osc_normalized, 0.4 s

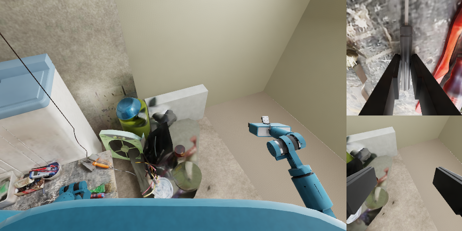R 598 -433 436, 75 -3 -66, -2 -100 3, 72. L 294 510 16, -1 -1 -100, 99 10 -1, 12. Base. Camera 62 -2 1120, 66 1 -75, 1 -100 -1

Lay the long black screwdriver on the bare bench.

[0.000, 0.000, 0.000, 0.000, 0.000, 0.000, -1.00, 0.022, 0.024, 0.099, 0.006, -0.004, -0.008, 1.00, 0.000, 0.000, 0.000]
